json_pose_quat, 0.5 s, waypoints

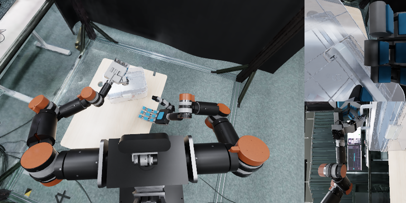R 358 -16 213, 44 77 46, 32 -61 72, 141, tips -101 -35 149, -164 -201 126, -134 -218 125, -105 -237 123. L 571 149 213, 22 12 -97, 97 3 22, 0, tips -102 75 129, -86 94 121, -48 86 87, -23 101 76. Camera -9 -26 1222, 35 -1 -94, -4 -100 -1
{"right": {"position": [0.358, -0.016, 0.213], "rotation": [0.044, -0.283, -0.439, -0.852], "gripper": 0.141, "thumb": [-0.101, -0.035, 0.149], "index": [-0.164, -0.201, 0.126], "middle": [-0.134, -0.218, 0.125], "ring": [-0.105, -0.237, 0.123]}, "left": {"position": [0.571, 0.149, 0.213], "rotation": [0.037, 0.686, 0.717, 0.118], "gripper": 0.000, "thumb": [-0.102, 0.075, 0.129], "index": [-0.086, 0.094, 0.121], "middle": [-0.048, 0.086, 0.087], "ring": [-0.023, 0.101, 0.076]}}

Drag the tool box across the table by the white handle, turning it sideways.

{"right": {"position": [0.357, -0.016, 0.213], "gripper": 0.142, "index": [-0.163, -0.200, 0.127], "ring": [-0.104, -0.235, 0.124]}, "left": {"position": [0.597, 0.146, 0.213], "rotation": [0.050, 0.746, 0.654, 0.119], "thumb": [-0.101, 0.074, 0.129], "index": [-0.085, 0.093, 0.119], "middle": [-0.048, 0.087, 0.088]}}
